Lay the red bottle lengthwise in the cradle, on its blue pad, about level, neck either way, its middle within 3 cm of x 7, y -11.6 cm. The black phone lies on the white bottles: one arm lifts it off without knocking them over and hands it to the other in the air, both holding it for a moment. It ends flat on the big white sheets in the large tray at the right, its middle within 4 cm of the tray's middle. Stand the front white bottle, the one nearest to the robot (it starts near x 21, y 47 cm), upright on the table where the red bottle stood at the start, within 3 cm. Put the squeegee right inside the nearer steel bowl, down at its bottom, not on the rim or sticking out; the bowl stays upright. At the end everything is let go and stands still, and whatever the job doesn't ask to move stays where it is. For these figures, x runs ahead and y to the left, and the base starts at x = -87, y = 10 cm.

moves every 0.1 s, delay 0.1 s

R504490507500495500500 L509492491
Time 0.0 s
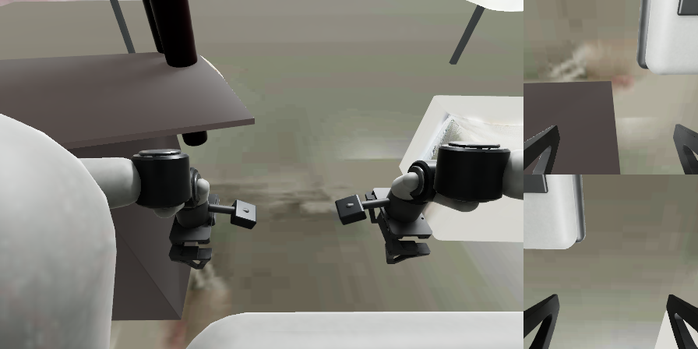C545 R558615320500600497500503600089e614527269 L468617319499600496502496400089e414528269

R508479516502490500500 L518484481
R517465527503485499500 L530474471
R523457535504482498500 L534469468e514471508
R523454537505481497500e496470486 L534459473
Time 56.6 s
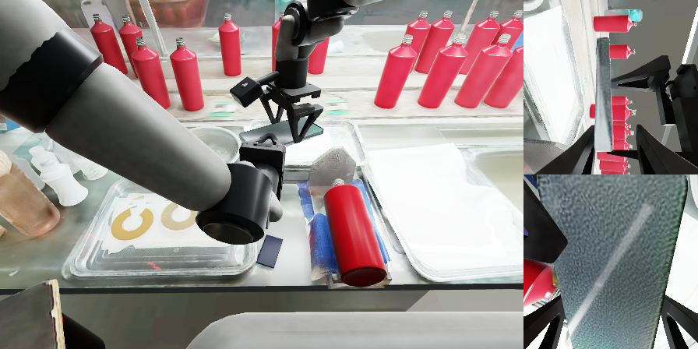C544 R512579356498599489450509586077e555496288 L504575343518510598501401510031e451494277

L493496487500498500500
L494497491
L494498491496495495500
L492499489493490491500
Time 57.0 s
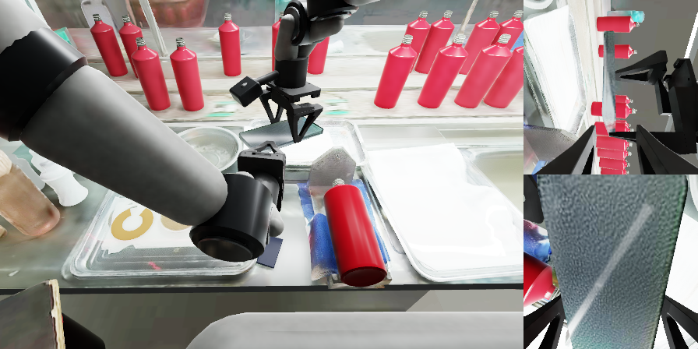C544 R512579356498599489450508586077e555496288 L503575338516512598500401513031e450494275

L494498492495493493500
R506497501 L498497497497496495500
R512496502 L496499499497495496500
R515496502 L497501496495494495500
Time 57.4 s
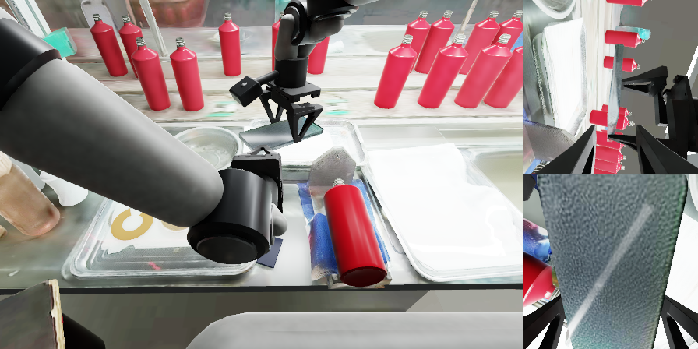C544 R512579356498599489450508586077e555496287 L501575335508518598490402518031e447493272

R518496503 L498501496495495494500
R516497502 L498501497496496495500
R517499501 L497501498496496496500
R518499500 L499501498496496496500
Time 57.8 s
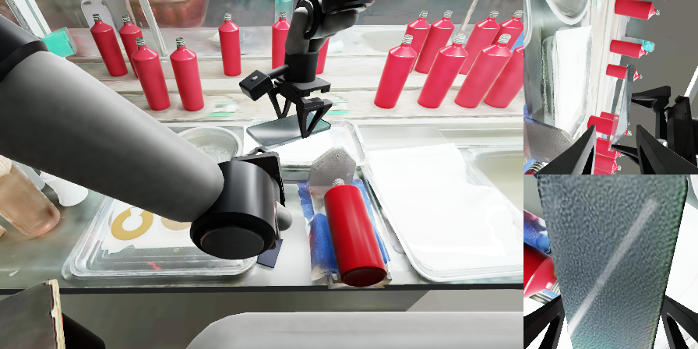C544 R516577357497599490450507586077e558495287 L500575334503522598483404522031e445494271

R520499500 L499502498496496496500
R520499500 L499502498496497496500
R519499500 L498502498496497496500
R519499500 L498502498496496496500
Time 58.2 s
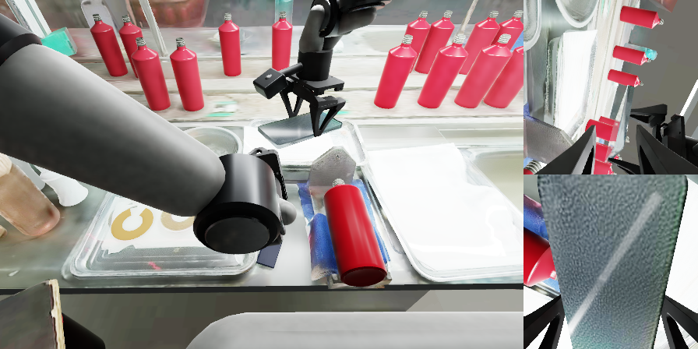C544 R522577358497599490450507586077e561494286 L499575333500525597477406525031e444494271

R519499500 L499502498496496496500
R516499500 L499501498497498497500
R515501498500499499490 L498501499497498497506
R516503497 L499502498496497496506
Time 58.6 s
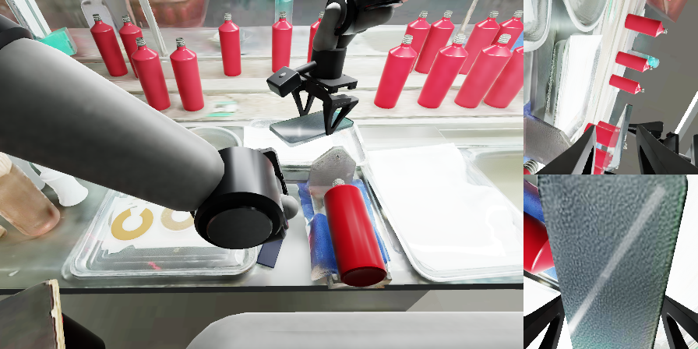C544 R528576358497599490450507586077e563494285 L499575333497529596472408527032e443494270

R519504497 L499501498496496496500
R519504499 L499502498496497496500
R518504498501499499490 L499502498496497496500
R517504497e514500497 L499502498496496496500e502495496
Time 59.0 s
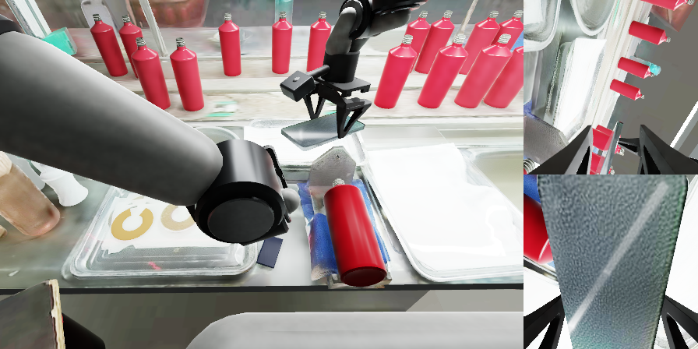C544 R533578357498599490449508586077e566494284 L498576333494532594467410529036e442494269

R518503497e515500497 L500502497496497496500e504493495
R514502499 L499500499497498497500
R514504498500499500490 L498501499497498497500
R515507496 L498501499497497497500
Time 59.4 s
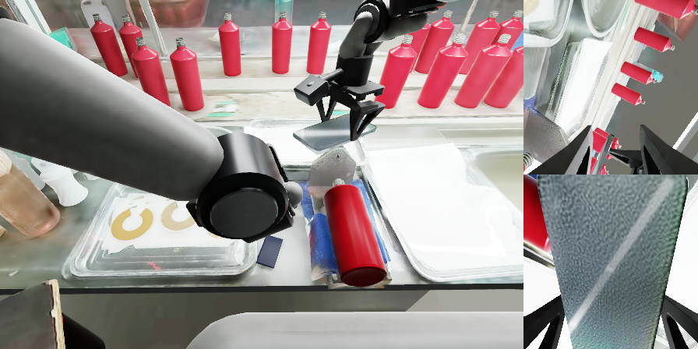C544 R539578356498600490448507585077e570494282 L499576331493537593461413531036e443493268

R517507496 L498501499496496497500
R519507496501500500490 L498501500496496496500
R517507496 L499500501497497496500
R516506495500499499490 L497501500497496496500e504493494
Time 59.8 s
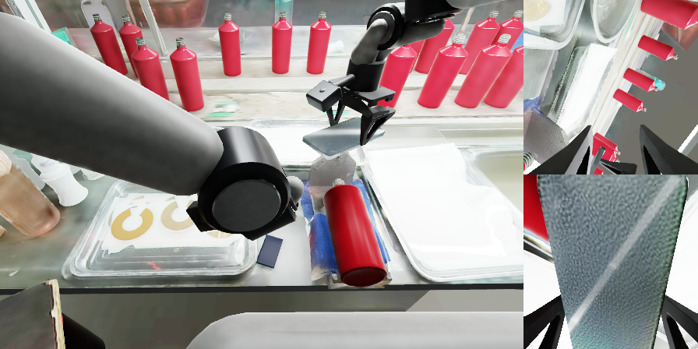C544 R544581355498600491447506585077e573494281 L498576331490541591457416533036e442493267

R516504497501498499490 L498501500496496496500e505492494
R513504497 L498499501498498498500
R514504497 L499500500498498497500
R515504496 L499500500497497496500
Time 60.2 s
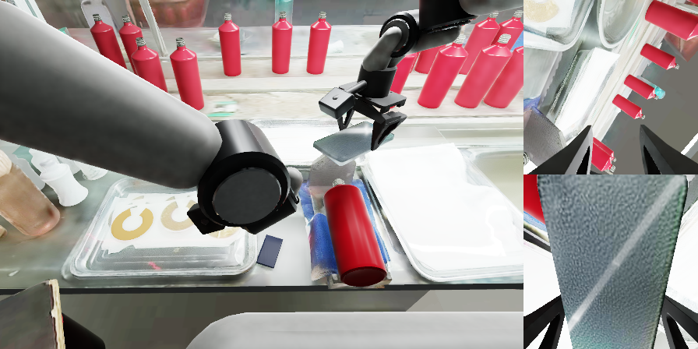C544 R549582354499600492446506584077e576494280 L497577330488544589451419534036e443491266

R517506496 L499501499496496496500
R517506496501499500490 L499500500497496496500e503494495
R516506496 L498500501497497496500e504493494
R517506494 L498499501497497497500
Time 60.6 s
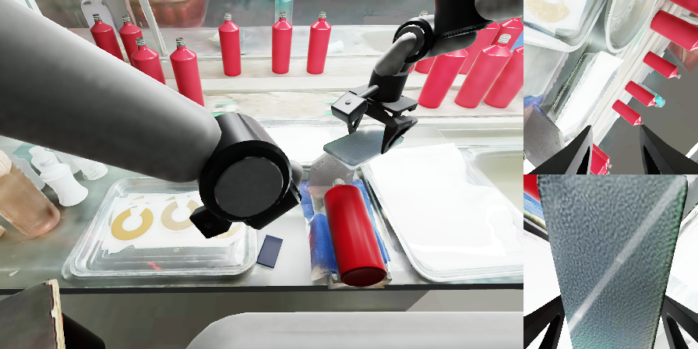C544 R554584353499600493445505583077e578494279 L497577330486548587445423534036e443491265

R516506496500499500490 L498500500496497497500
R513506496e512504497 L498500501498497497500
R513506496e513504497 L499499501498497497505
R514506495500499500490 L498499500497496496505
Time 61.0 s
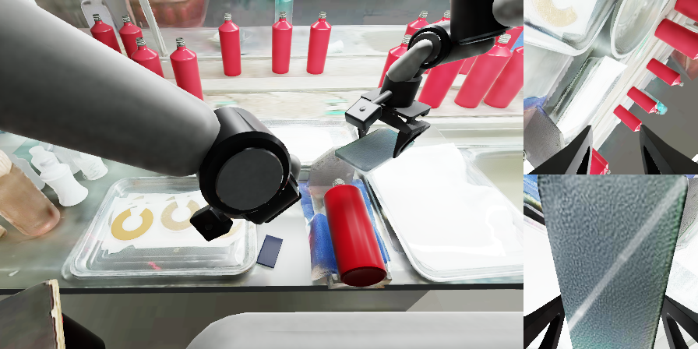C544 R559585351499600494443504582077e581495277 L497578329485552584442427535037e443490264

R517507495 L498498501497496496500e503494494
R516506495 L498500501497497496500e504494494
R517507495500499500490 L498498502498497497500
R518507495 L498501499497497497500
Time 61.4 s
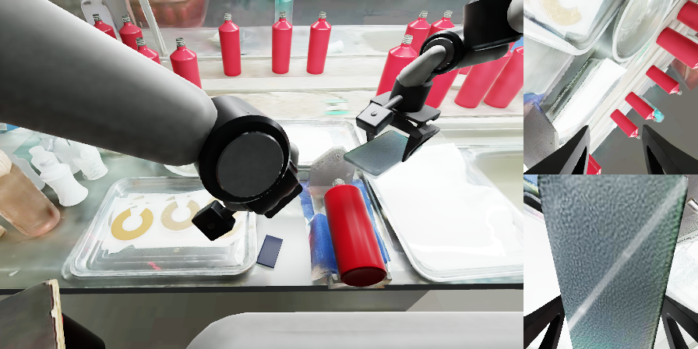C544 R564587350499600495442504582077e584496276 L496577329484555582437431534041e443489262

R517507495 L499500500497497496500
R513506496500499500490 L499501500497497497500
R513506496e512504496 L499499501497497496500e504495496
R514506495e513504495 L499499501497497496500e504494495
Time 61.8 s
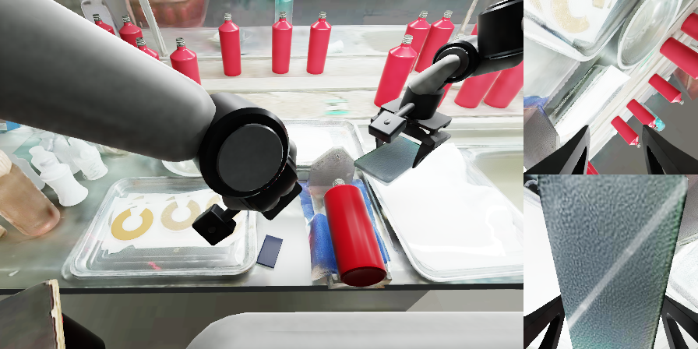C544 R569589349499600495441504581077e586497275 L496578328483559579433435535041e443489262

R517506494500500500490 L499498502498497496500
R517508494 L498501500497497497500
R516507495500499500490 L499501500497496496500
R516507495 L499501500496496496500
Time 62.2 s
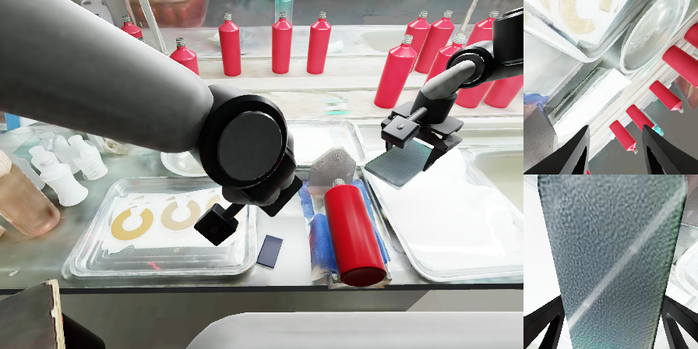C544 R574591348499600495440503580077e590498274 L495578328482563576429438534041e444488260

R518507494500499500490 L499499500497496496500
R515505496 L499500501497498497500e504495496
R515505496 L499501500497498497500e504495496
R516505496501500500490e510504495 L499499501498497497500
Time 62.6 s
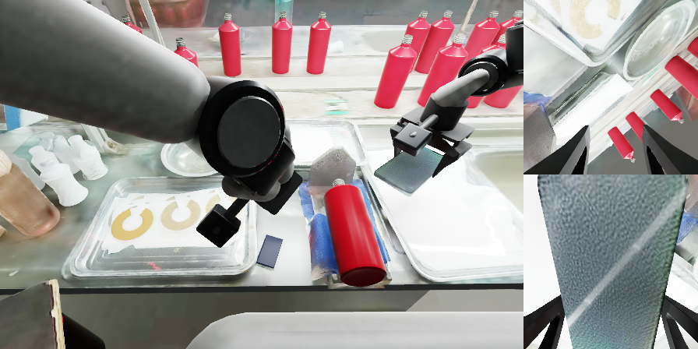C544 R579593346499600496439503579077e592499272 L495578328482566572425443533041e443488260

R519506496e512505495 L500500499497497496500
R518506495501500500490 L499500500497496496500
R514507495 L499500500496496496500
R514507495500499500490 L499499501497497496500
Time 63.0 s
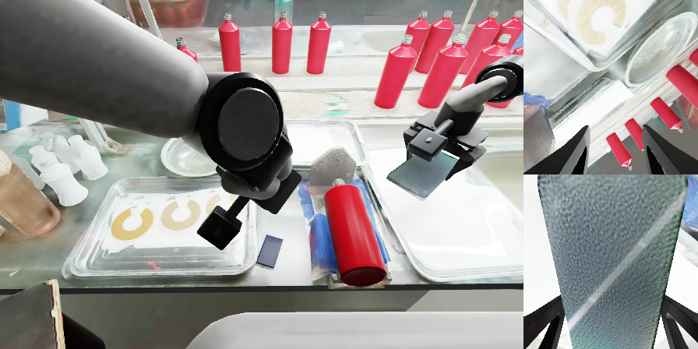C544 R585595345500600497439502579077e595500271 L495579327481570569422447532041e444487259

R516507494 L499501500496497495500e502497497
R515505496 L499501499497497496500e504496497
R515507496500500500490 L499499501498497497505
R514509496 L500501500496497497505
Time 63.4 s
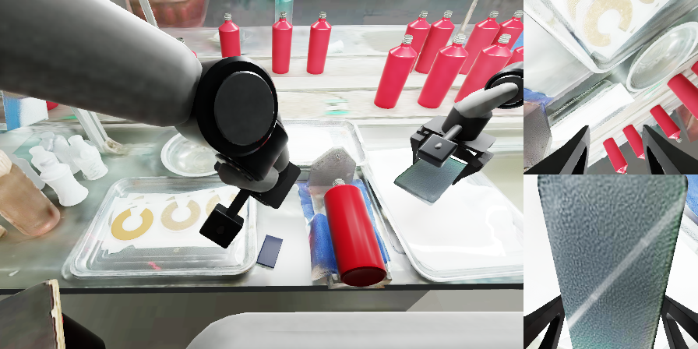C544 R589596344499600498437501578077e596501270 L494579327482573566417452530041e444487258

R516510496500499499490 L500501500495496496500
R517510495 L500501499495496495500
R516510495 L500502498495496495500
R515509496e508506499 L499502499496497496500
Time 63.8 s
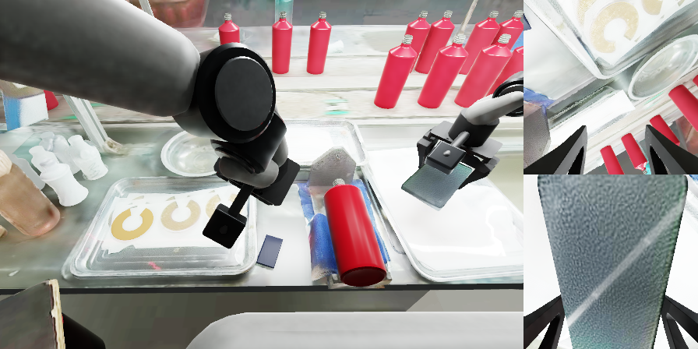C544 R593599343499600499436501577077e597503271 L494580326482578560414458529045e444487258

R513511497e507507500 L500501499496497496500
R510513498500500501490 L500502499494496495500
R509516497 L500502499494496495500
R509514500 L499502499495496495500e501498500
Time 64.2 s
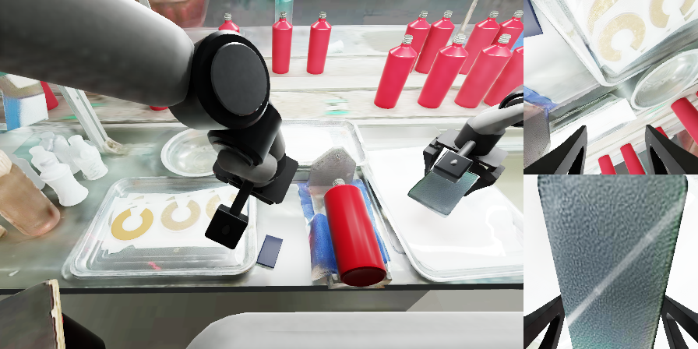C544 R598604342499600498436501577077e599505271 L494581325483582555411463527045e443488258

R507515500 L500502498495496495500e501498500
R506511500 L500500500496497496500
R504511500 L500503498494496495500
R503513501 L501505497491495494500
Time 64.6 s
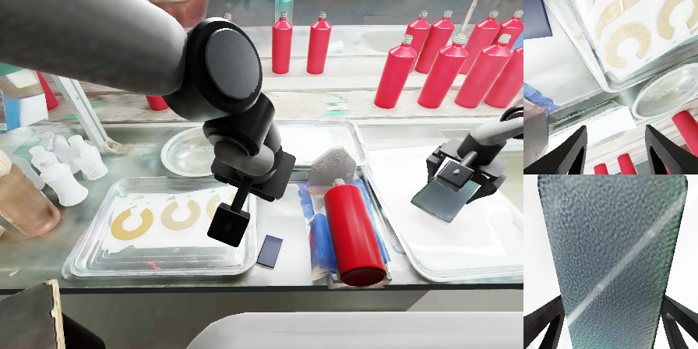C544 R601609342499600498437501578077e600508273 L494582325485586549408470524045e443488259

R503515501 L501506497490494493500
R503511500 L502503499494496495500
R502511500 L503506497491497495500
R501513501 L504508495487496494500
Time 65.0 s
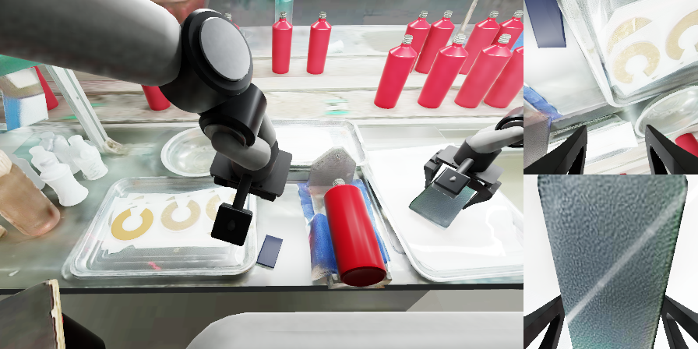C544 R602614342499600498437501577077e600511275 L494584323487592538404479520045e442489261

R501512500 L503508497489495494500
R501507500 L506511495489499496500
R502504499 L508512495488501497500
R502504498 L509513496487501498500
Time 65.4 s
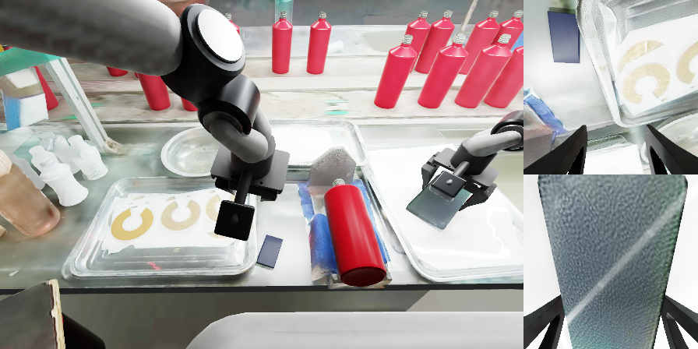C544 R601616343498600499436500577077e600512276 L494588322491597523403487519045e442491265

R502504498 L507509496491500498500
R502504498499500499514 L507509497493502499500
R502503498499500499514 L507511496491503500500
R501502498500500499513 L509513496489504500500
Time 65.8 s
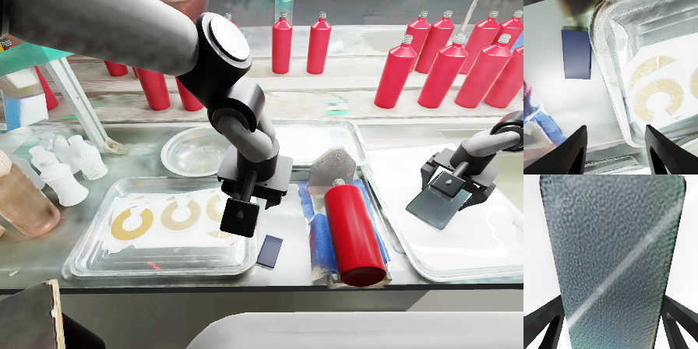C544 R601616343499600499436500577082e600512276 L496592320492599510403490522045e444494272

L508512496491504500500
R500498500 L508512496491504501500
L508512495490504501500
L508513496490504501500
